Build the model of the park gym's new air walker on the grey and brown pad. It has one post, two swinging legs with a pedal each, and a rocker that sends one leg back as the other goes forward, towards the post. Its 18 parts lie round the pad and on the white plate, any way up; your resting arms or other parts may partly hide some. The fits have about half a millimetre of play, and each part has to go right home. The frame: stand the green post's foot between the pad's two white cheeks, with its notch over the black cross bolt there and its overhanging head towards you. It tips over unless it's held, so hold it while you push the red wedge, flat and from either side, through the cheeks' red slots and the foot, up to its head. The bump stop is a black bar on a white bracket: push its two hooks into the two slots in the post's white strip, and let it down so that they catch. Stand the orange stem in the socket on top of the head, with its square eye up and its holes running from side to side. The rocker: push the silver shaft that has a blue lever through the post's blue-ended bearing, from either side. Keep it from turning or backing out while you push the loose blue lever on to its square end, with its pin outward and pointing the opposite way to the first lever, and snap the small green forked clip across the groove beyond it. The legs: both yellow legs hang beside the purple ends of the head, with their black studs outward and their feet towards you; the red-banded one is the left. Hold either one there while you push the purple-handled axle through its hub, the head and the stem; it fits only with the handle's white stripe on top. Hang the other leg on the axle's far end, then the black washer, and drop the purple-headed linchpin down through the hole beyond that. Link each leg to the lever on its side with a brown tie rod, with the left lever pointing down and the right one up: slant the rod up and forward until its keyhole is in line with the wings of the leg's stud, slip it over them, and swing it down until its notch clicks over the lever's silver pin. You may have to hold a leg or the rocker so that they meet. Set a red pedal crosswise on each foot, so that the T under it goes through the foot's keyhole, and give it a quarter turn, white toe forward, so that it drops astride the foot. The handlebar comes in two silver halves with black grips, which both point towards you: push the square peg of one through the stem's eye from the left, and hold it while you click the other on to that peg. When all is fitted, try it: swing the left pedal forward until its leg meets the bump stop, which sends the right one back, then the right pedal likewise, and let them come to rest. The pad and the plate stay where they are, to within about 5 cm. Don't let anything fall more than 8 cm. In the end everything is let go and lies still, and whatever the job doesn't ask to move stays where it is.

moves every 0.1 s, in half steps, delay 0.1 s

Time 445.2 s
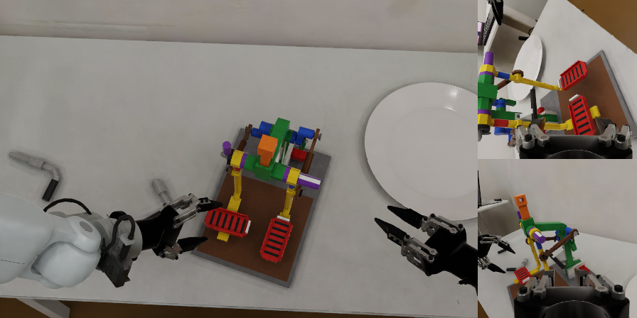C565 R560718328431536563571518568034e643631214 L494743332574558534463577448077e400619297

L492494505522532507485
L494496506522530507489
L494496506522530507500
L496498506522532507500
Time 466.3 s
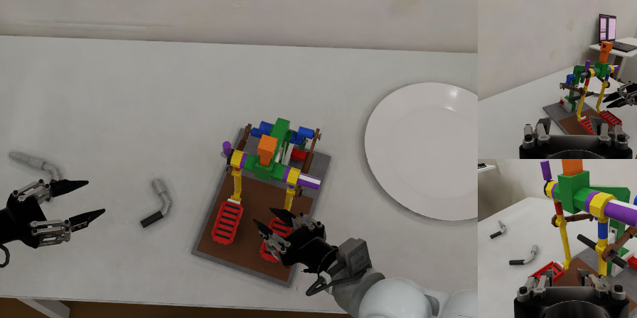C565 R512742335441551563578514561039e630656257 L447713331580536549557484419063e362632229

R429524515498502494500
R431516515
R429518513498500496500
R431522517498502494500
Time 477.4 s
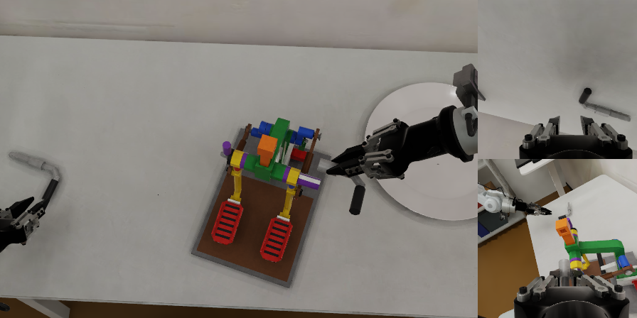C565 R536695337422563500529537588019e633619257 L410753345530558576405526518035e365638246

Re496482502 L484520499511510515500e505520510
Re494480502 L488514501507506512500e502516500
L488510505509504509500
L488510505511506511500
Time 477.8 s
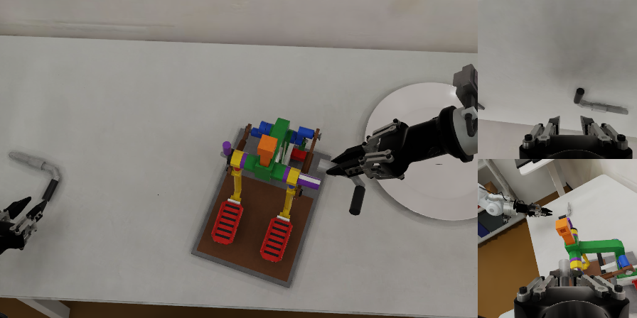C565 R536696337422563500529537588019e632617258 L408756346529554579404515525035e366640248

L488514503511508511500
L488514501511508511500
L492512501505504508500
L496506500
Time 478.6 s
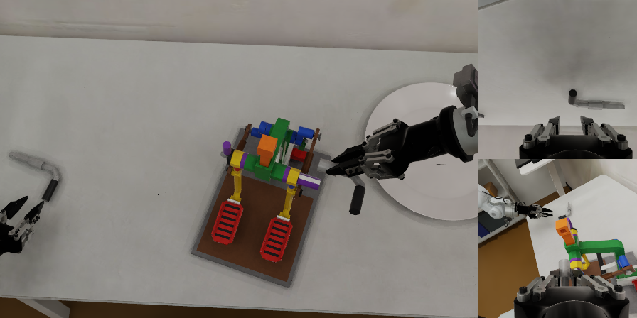C565 R536695337422563500529537588019e632616258 L406758346529551581405506531035e366643250

hold
hold
L496504500506502504500
L494510500511506507500
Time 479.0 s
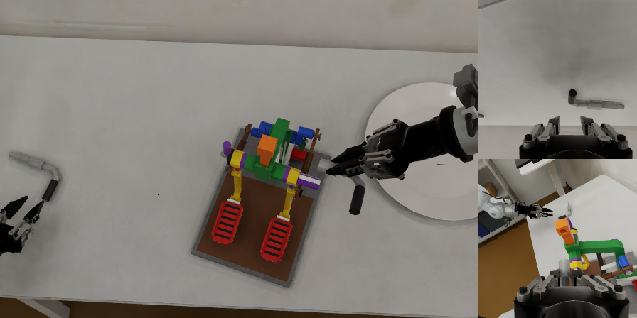C565 R536695337422563500529537588019e632616258 L406758346529550582405505531035e367643250

L494512498506504506500
L494506498
hold
hold
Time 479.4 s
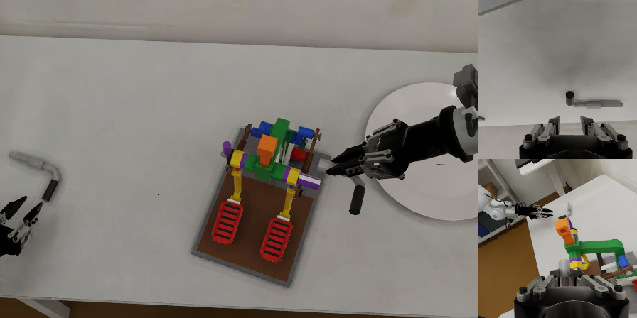C565 R536695337422563500529537588019e632616258 L405759346530547583406501533035e367645252

hold
L505512510
L507524520498500502500
L510534531496502504495
L506534534498502504495
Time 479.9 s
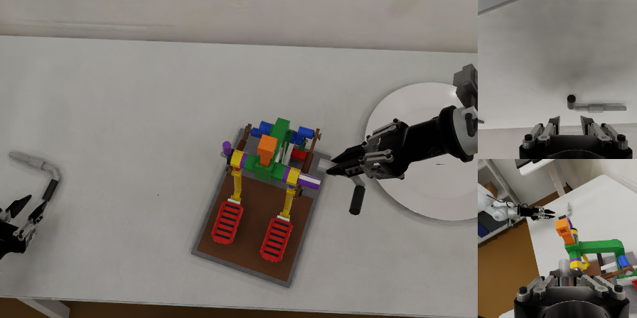C565 R536695337422563500529537588019e632616258 L407763349530549582406500534034e369648254

L506530530e511532507
L506522524498500502500e506530498
L501516520
L505510520
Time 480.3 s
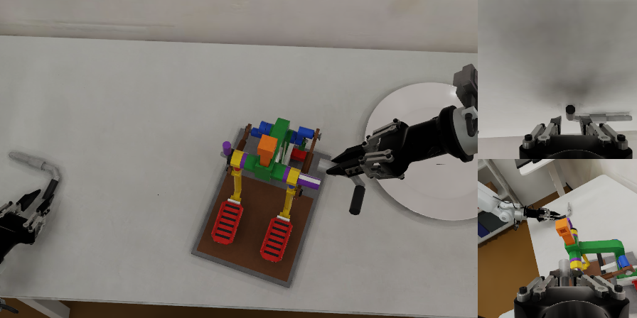C565 R536695337422563500529537588019e632616258 L408768354529550581406499534031e371653257

L505512514
L500506506
L503506508e499514486
L503506510e499518486
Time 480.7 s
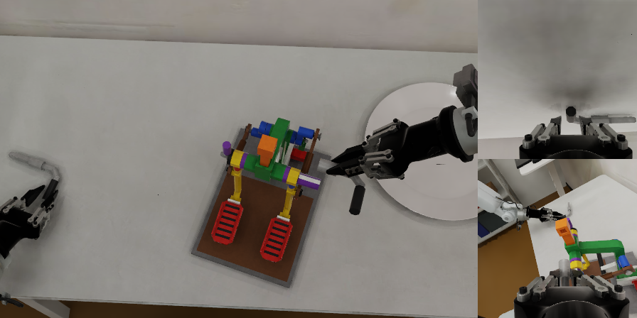C565 R536695337422563500529537588019e632616258 L409770357530550581406499535031e372655259

L501506512
L501506512
L505504508
hold
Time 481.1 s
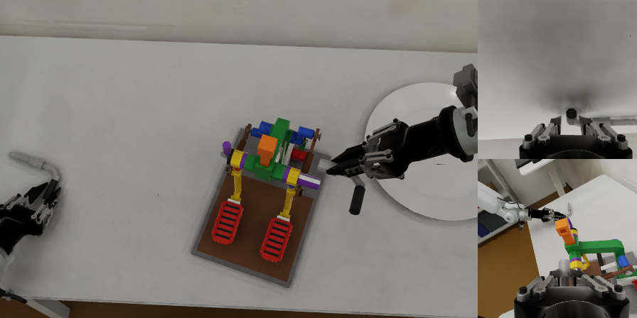C565 R536695337422563500529537588019e632616258 L410771359530550581406499535031e373658258

hold
hold
L500500500500500500470
L500500500500500500470
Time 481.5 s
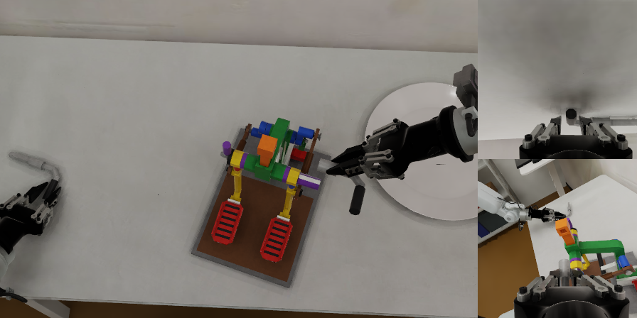C565 R536695337422563500529537588019e632616258 L410771359529550581406499535025e373658258

L500500500500500500480
L500500500500500500486
L500500500500500500486
L500500500500500500486
L500488500
L500476500
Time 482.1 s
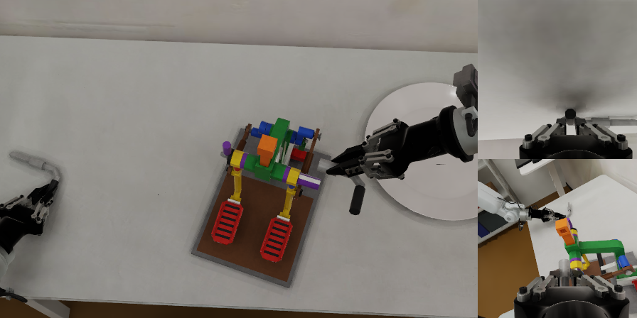C565 R536695337422563500529537588019e632616258 L410771359529550581406499535015e373657258

L500458502
L502448504
L502450504
L504460502e486484473
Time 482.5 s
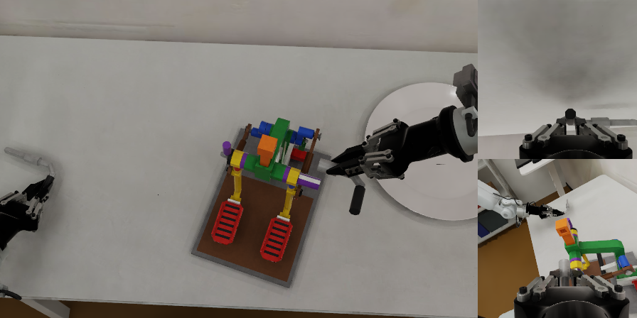C565 R536695337422563500529537588019e632616258 L409764359529551581406499534015e370653255

L504478500e493494480
L502490500
hold
hold
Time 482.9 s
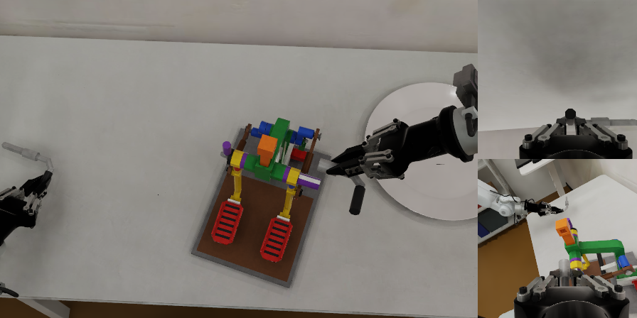C565 R536695337422563500529537588019e632616258 L410760359529550581406499535015e369651252

hold
R486500505 L506492500497498492490
R471500510498500500490 L514486497495496484490
R453500515496498498490 L524476496490494475490
R445500518496496498490 L532470496488494469490
R451500515 L536462500490494465490
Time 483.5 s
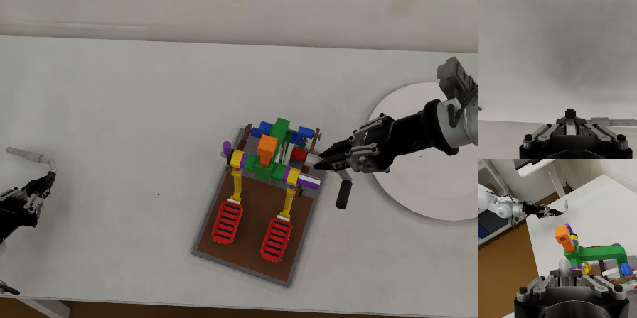C565 R530695339423563499530538588019e629615263 L413757358533551579406514531015e368649250

R463502512496498500490e468480538 L538464497488494465490
R480502505e478478524 L536464496488492465490
R494504502 L536462498488492463490
L538464496488494463490
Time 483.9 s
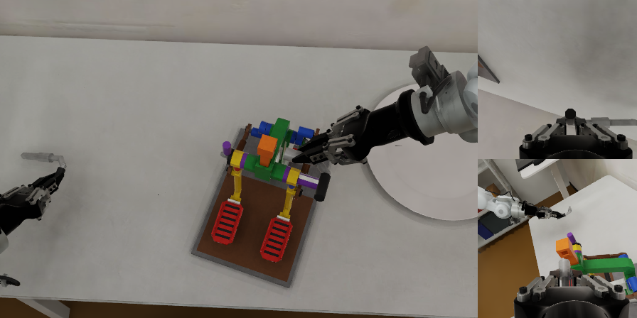C565 R523695341422563497528540587019e625612269 L420750357542548577411540523015e366647248

L536464496488494465490
L534464494488494465490
Re492486505 L536464494488494463490
Re492482505 L534466494488494463490
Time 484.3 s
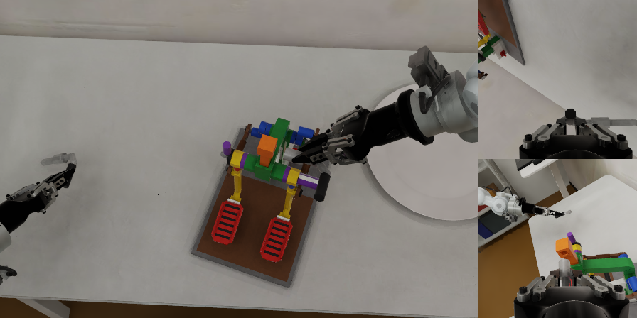C565 R523695341422563497528540587019e624612269 L427743356550543575425564514015e366645246

L534468492488494463490
L532468492490494465490
L534468492490494465490
L534466494488494463490
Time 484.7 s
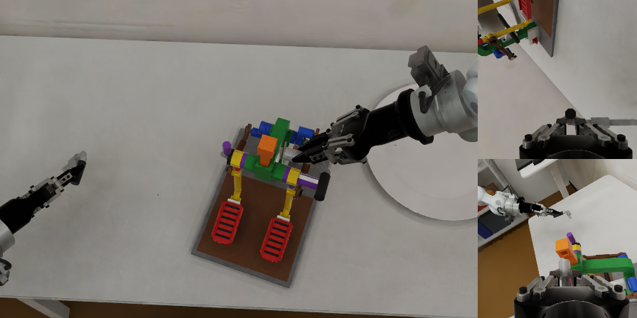C565 R523695341423563497528540587019e623610269 L433737355557535574444583504015e365645245

L534466494488494463490
Re492484505 L532466492488494463490
Re492484505 L531468490488494463490
L532468492488494463490
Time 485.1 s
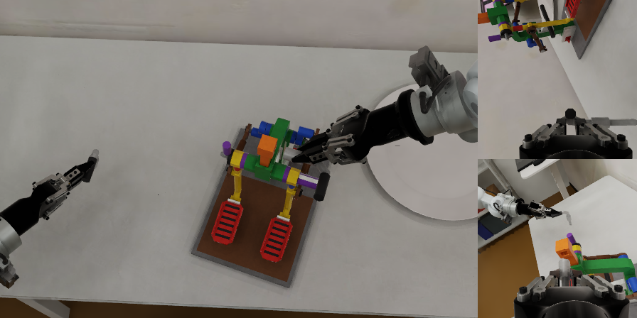C565 R523695341422563497528540587019e623609270 L440730354562526574469595493015e365645245

L534468492488494463490
L534468494490494463490
L536466492490494463490
L536468492488494463490
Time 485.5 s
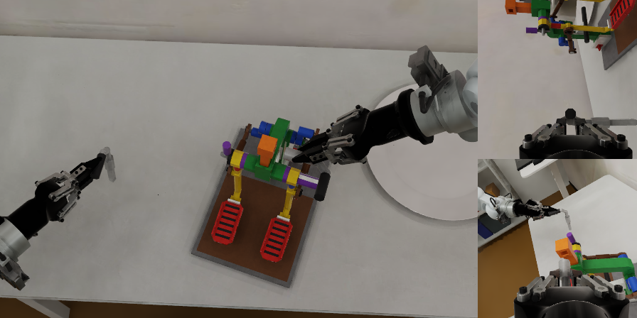C565 R523695341423563497528540587019e622608270 L445724352564515575496599484015e365646245

L536468492488496463490
Re492488503 L536466492490496463490
Re492486503 L534466492490494463490
L536468492487494461490
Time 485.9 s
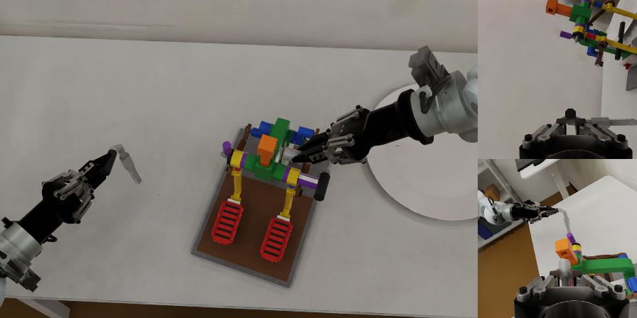C565 R523695341422563497528540587019e622607270 L451717351563505577522594476015e366647245

L536468492487496461490
L534468492488496463490
L532468492488494463490
L534466492490494463490
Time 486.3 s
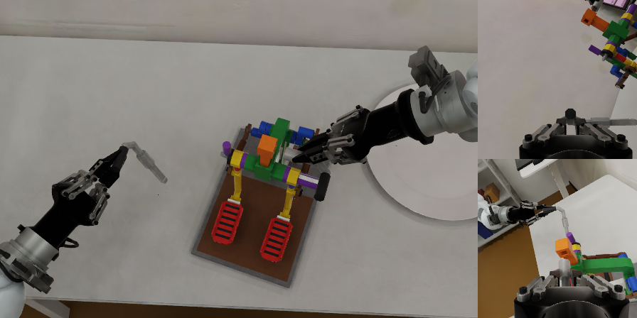C565 R523695341423563497528540587019e622607270 L457711350559495580548582469015e367649246

L536468492490496463490
L534468492487496461490
L532466492487496461490
L532466492488496463490
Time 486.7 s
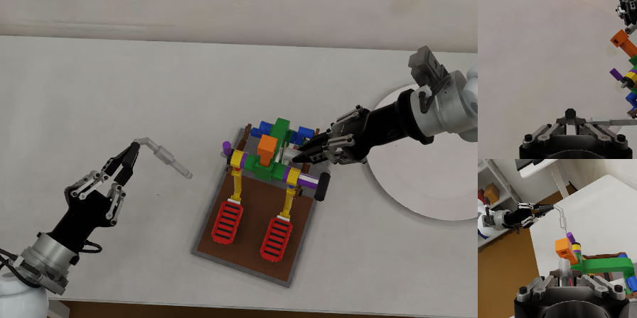C565 R523695341423563497528540587019e621606270 L463705349554487583569563465015e368652248

L532466492488494463490
L522480495492496476490
L522482495495498480490
Re494490502 L516482497492496476490
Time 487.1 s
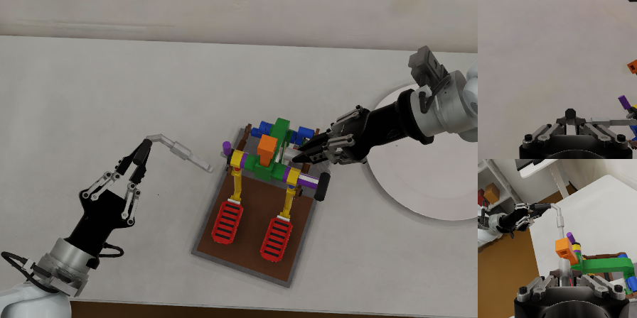C565 R523695341423563497528540587019e621606270 L467700348547482586582545464015e369655250

Re494490502 L522478495492498476490
L514488495495500486490
L510490499497500488490
L510490501495498486490
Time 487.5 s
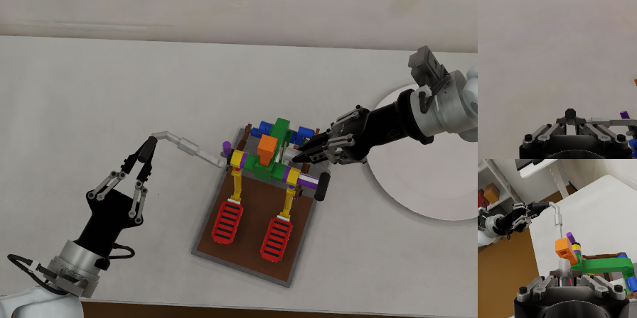C565 R523695341423563497528539587019e621605270 L470697347544480588588532464015e370657251

L512488501495498486490
L512486501497498486490
L512488501497496486490
L512490499495498488490
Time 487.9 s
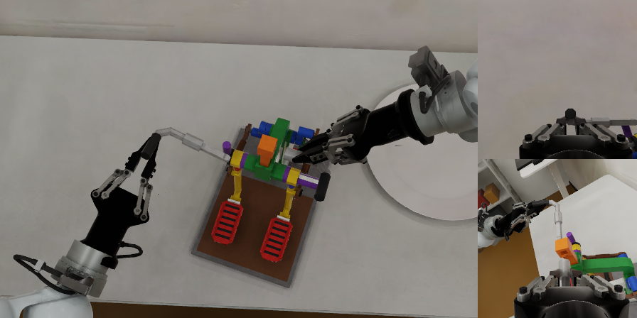C565 R523695341423563497528540587019e621605270 L472695348540478589591523465015e371659252

L508494499498500494490
L504498500
hold
hold
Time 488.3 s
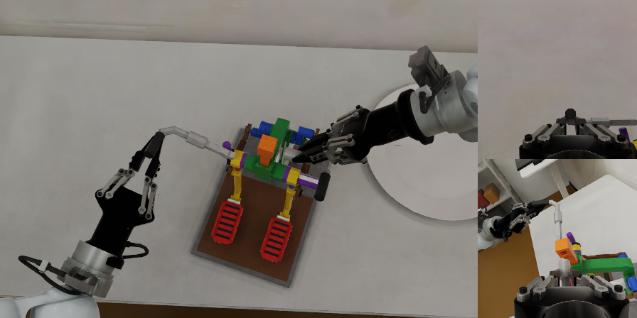C565 R523695341423563497528540587019e621605270 L473694348539478590592519465015e372661253

L508496505497498490490
L517492509495496484490
L520492507495496484490
L516494505495498488490
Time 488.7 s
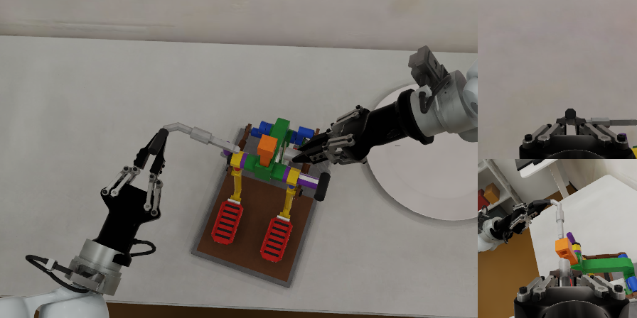C565 R523695341423563497528540587019e621605270 L475693349535478591593512467015e373663254

L512496503495498490490
L512494503497498490490
L514496505497498490490
L514498505495498490490
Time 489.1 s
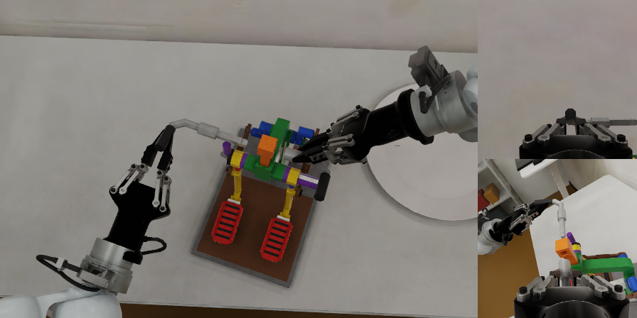C565 R523695341423563497528540587019e621605270 L477692350532478592595505468015e375666256

L508500503498500494490
L504498500
hold
hold
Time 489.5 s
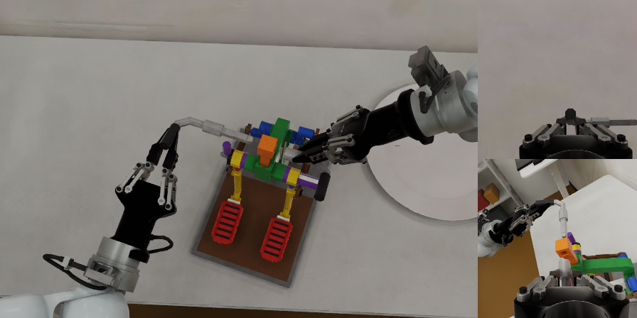C565 R523695341423563497528540587019e621605270 L479692350531478592595501468015e377667257

hold
R498500502504498498490 L506502498
R494500502506498498490 L512502493
R494500502 L510502495
R494500500504498500490 L504500498
R494498504508498499490
